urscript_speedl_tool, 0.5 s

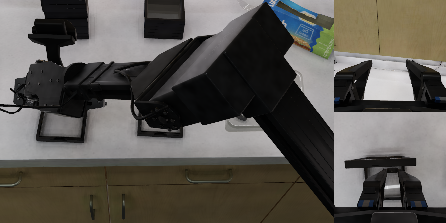R -127 663 449, 5 88 47, 100 -5 -2, 21. L -367 213 219, -27 -10 96, 96 2 28, 65. Camera 701, 7 83 55, 100 -9 0

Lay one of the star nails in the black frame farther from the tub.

speedl(in_tool([-0.001, 0.001, 0.001, 0.00, 0.00, 0.00]), a=5) # right
rq_move(191) # right
speedl(in_tool([0.000, 0.000, 0.000, 0.00, 0.00, 0.00]), a=5) # left
rq_move(0) # left
